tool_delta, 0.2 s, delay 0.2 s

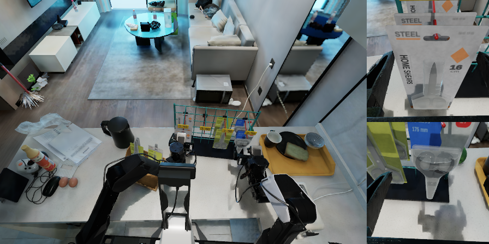R 319 777 433, 10 34 94, 99 0 -11, 100. L 7 762 506, 10 23 97, 99 1 -11, 87. Camera 1051, 1 79 62, 100 -1 0

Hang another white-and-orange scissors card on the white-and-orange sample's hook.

R500500500500500500501 L499501512500500500460
